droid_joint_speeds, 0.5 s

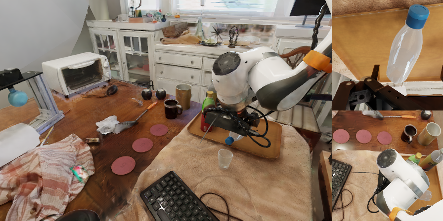R joints -28 8 28 -139 -48 126 135, 437 -104 111, -13 -53 -84, 99 -16 -6, 85. Camera 378 525 532, 45 -72 -53, -85 -52 -2

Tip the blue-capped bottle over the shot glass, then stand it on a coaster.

[0.02, 0.05, 0.00, 0.03, -0.06, -0.05, 0.17, 0.00]
